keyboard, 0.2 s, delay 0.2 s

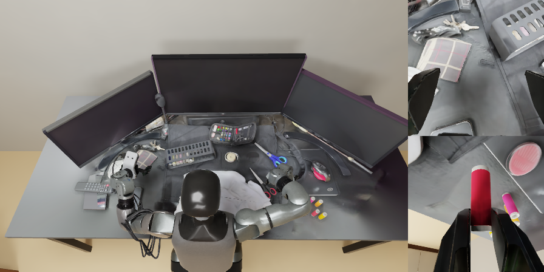R 361 1013 374, 33 93 -15, 68 -13 72, 15. L -291 959 485, 29 63 72, 94 -4 -34, 82. Camera 1130, -1 83 55, 100 1 0

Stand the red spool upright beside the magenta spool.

R> d18 f8 s16 k5 q1 l3 x15
